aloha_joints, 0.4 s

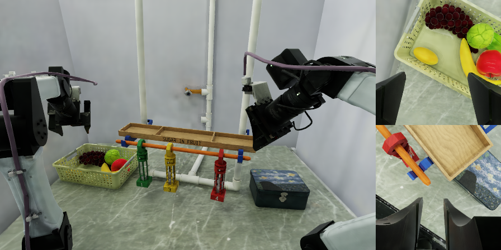R joints 32 56 77 -67 1 -6, 192 -190 281, 60 36 -71, 59 -80 11, 25. L joints 17 87 82 -39 0 1, 385 437 231, 70 23 -68, 31 -95 -1, 82. Camera -321 -11 520, 94 3 -35, 3 -100 0
[0.303, 1.516, 1.431, -0.676, 0.004, 0.021, 0.92, 0.567, 0.976, 1.338, -1.169, 0.022, -0.113, 0.28]

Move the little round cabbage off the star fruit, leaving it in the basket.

[0.303, 1.516, 1.431, -0.676, 0.004, 0.021, 0.92, 0.223, 0.901, 1.265, -1.240, -0.164, -0.231, 0.29]
